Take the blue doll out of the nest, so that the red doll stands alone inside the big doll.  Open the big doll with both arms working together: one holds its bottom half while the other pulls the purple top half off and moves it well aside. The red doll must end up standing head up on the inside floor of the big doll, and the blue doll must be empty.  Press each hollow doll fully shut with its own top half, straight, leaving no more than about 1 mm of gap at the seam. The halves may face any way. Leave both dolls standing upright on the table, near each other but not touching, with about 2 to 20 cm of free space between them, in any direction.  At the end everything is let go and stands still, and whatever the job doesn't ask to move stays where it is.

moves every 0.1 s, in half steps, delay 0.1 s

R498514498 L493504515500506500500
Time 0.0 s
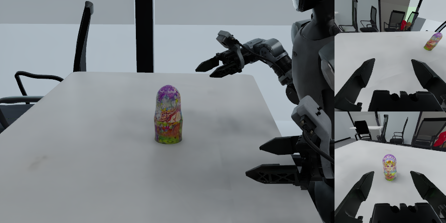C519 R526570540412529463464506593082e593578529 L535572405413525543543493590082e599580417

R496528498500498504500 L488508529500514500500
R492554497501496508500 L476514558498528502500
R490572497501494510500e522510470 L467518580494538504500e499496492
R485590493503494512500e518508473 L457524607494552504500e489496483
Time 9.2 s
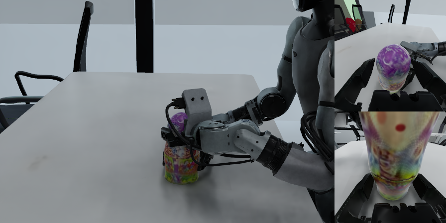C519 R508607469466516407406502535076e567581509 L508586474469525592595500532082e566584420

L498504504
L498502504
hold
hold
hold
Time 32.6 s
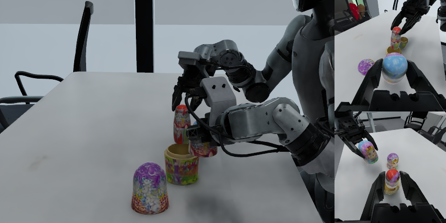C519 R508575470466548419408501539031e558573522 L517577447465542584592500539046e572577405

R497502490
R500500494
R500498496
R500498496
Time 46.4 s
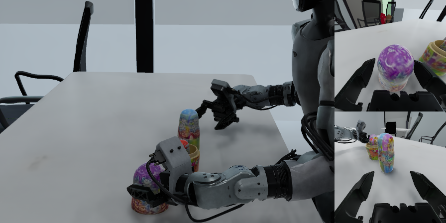C519 R524599517433522429428501569081e595578527 L490602444434526571573500568080e566583418

hold
hold
L500500500500500500460
L500500500500500500460
L500500500500500502460
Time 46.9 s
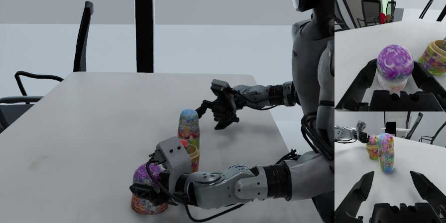C519 R524599517433522429428501569081e595578527 L490602444434527571573499568067e566583418

L500500500500500500460
L500500500500500500460
L500482500
L500464498
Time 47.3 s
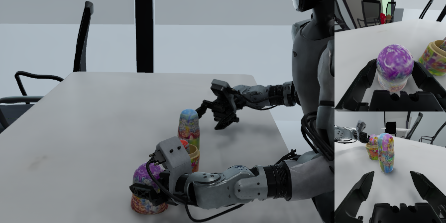C519 R524599517433522429428501569081e595578527 L490602444434527571573499568067e566583418

L502430504
L505410508
L515388521
L522378533
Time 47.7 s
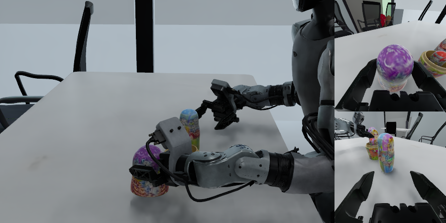C519 R524599517433522429428501569081e595578527 L490591445434527570573500568067e566582416

L543406565502522502490
L560444588502542500490
L567484598500548498490
L567498596500546498490
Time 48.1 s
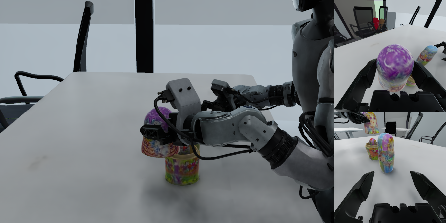C519 R524599517433522429428501569081e595578527 L497576456444526579582500558067e563581414

L556506580500538500490
L547504569502534500490
L534500552502524502490
L525500536502518502490
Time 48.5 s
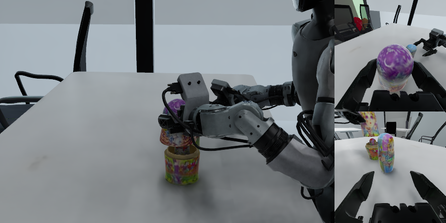C519 R524599517433522429428501569081e595578527 L506577470463527589592499538067e562581416

L513500519500510502490
L505496510
L500496502
hold
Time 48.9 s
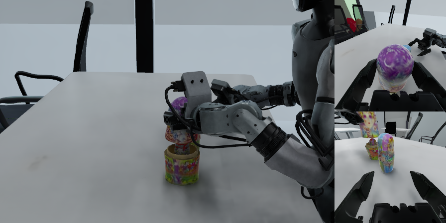C519 R524599517433522429428501569081e595578527 L508577473469527591595500533067e562581416

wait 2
L500512498
L498526498
L498536498
L498536500
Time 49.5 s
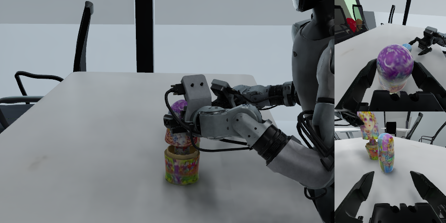C519 R524599517433522429428501569081e595578527 L508580473469526591595500532067e563582416

L500528500
L500522500
L502518500
L502518502
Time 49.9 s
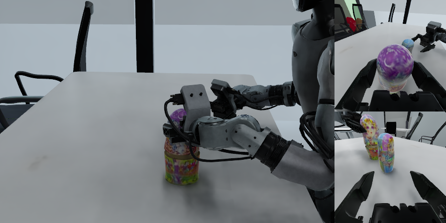C519 R524599517433522429428501569081e595578527 L508584473469526591595500532067e565582417

L502520502
L502520500
L502522500
L502526498
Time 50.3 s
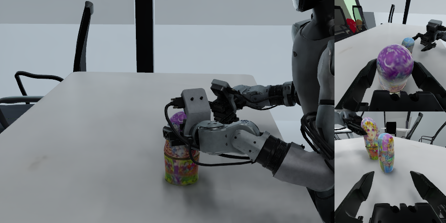C519 R524599517433522429428501569081e595578527 L508586473469525592595501532067e565583417

L502518500
L502518498
L502518498498498494490
L502518498498498494490
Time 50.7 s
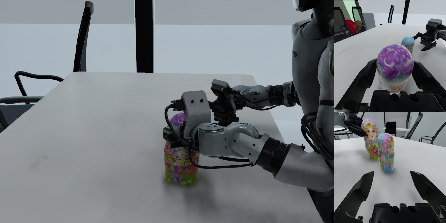C519 R524599517433522429428501569081e595578527 L508586473469524592595502531067e566583417

L502518496498498494490
L502518496497498492490
L502518496497496492490
L502518496497496492490
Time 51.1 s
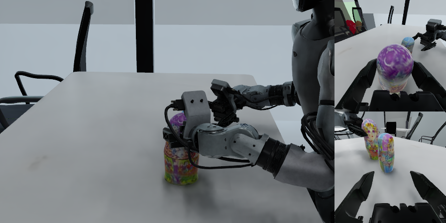C519 R524599517433522429428501569081e595578527 L508586473469523592595502531067e566583418

L502510498498496494514
L500500500496498494514
L500500500498498494512
L502496502
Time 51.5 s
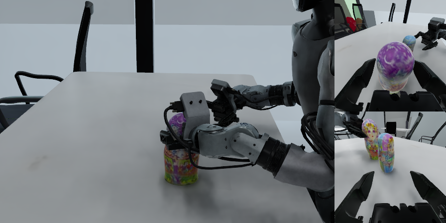C519 R524599517433522429428501569081e595578527 L507587473468526591595500533079e566583417

L507500487
L512498473
L519498449
L526494434
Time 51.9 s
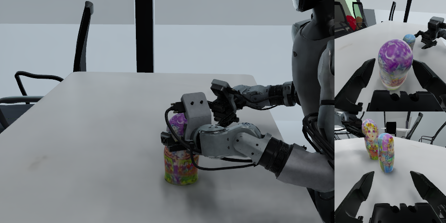C519 R524599517433522429428501569081e595578527 L509588470468527591594499533080e567583416

L527490426
L525484426
L522484434
L518486443
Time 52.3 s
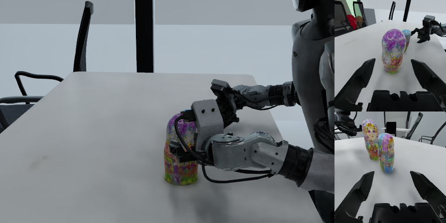C519 R524599517433522429428501569081e595578527 L513587457469527591594499533080e573581410

L513490457
L510494467
L505498482
L501500490
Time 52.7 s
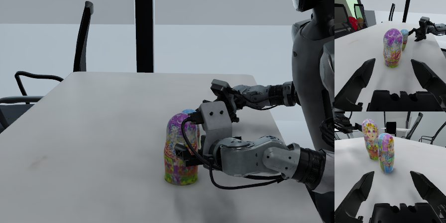C519 R524599517433522429428501569081e595578527 L515586451469526591595500532080e576579407

L502500494
L502500496
L502500496
hold
hold
